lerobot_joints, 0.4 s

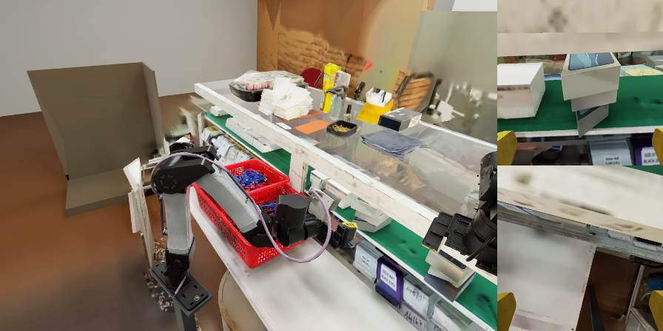R joints 15 78 99 -83 6 13, 278 -253 189, 47 2 -88, 2 -100 -1, 94. L joints -50 94 41 49 -33 -1, 356 29 87, 96 -28 -6, -28 -96 -2, 94. Camera -244 -212 579, 62 61 -49, 70 -72 0
{"right_j1.pos": 15.4, "right_j2.pos": 78.1, "right_j3.pos": 99.1, "right_j4.pos": -83.4, "right_j5.pos": 6.4, "right_j6.pos": 13.2, "right_grip.pos": 100, "left_j1.pos": -49.8, "left_j2.pos": 93.8, "left_j3.pos": 40.7, "left_j4.pos": 49.0, "left_j5.pos": -33.4, "left_j6.pos": -1.2, "left_grip.pos": 100}

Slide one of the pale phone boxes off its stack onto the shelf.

{"right_j1.pos": 15.4, "right_j2.pos": 78.1, "right_j3.pos": 99.1, "right_j4.pos": -83.4, "right_j5.pos": 6.4, "right_j6.pos": 13.2, "right_grip.pos": 100, "left_j1.pos": -51.3, "left_j2.pos": 98.7, "left_j3.pos": 42.7, "left_j4.pos": 57.5, "left_j5.pos": -35.4, "left_j6.pos": 1.3, "left_grip.pos": 100}
